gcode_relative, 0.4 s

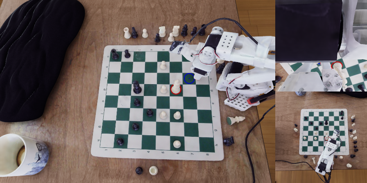R 94 -45 41, 0 -2 -100, 50 87 -2, 10. Camera 226 196 575, 7 -36 -93, -99 5 -9

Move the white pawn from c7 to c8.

G91 G1 X-8.6 Y0.2 Z2.0 A0.4 B0.6 C-4.2 S3.8
